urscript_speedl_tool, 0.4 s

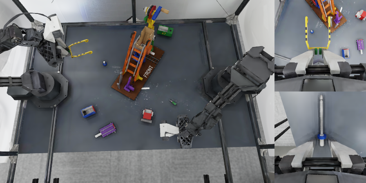R 209 952 83, -2 100 -1, -3 0 100, 35. L -298 670 380, 47 86 18, 35 0 -94, 18. Camera 968, -1 95 30, 100 1 0

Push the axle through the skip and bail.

speedl(in_tool([-0.003, 0.000, -0.063, 0.00, -0.01, -0.01]), a=5) # right
rq_move(109) # right
speedl(in_tool([0.000, 0.000, 0.000, 0.00, 0.00, 0.00]), a=5) # left
rq_move(255) # left
